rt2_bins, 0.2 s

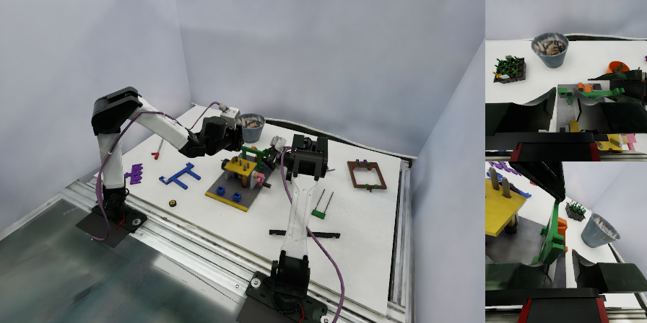R 467 -28 57, 3 100 0, 88 -3 48, 33. L 424 67 133, 98 -3 -21, -2 -100 1, 37. Camera -290 -340 692, 68 37 -63, 47 -88 -1

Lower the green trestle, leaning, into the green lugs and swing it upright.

0 128 128 128 128 128 128 159 128 128 128 128 128 128 146
